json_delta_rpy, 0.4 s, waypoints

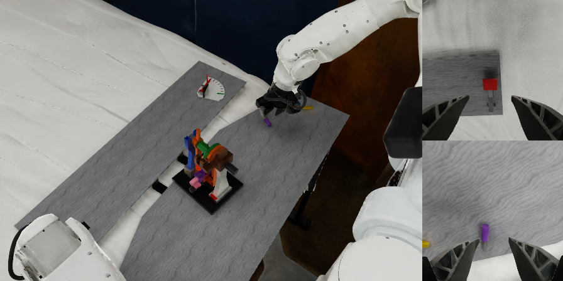R 390 -291 219, 16 -5 -99, 53 85 5, 45. L 575 387 246, 49 -5 -87, 10 100 0, 55. Camera 108 450 1038, 36 -52 -78, -82 -57 0

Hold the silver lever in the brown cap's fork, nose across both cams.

{"right": {"position": {"x": 1.3, "y": -9.2, "z": -7.1}, "rotation": {"roll": -1.4, "pitch": 3.2, "yaw": -3.8}, "grip": 0.56}, "left": {"position": {"x": -0.9, "y": 1.3, "z": -0.7}, "rotation": {"roll": 0.2, "pitch": 0.2, "yaw": 0.2}, "grip": 0.69}}
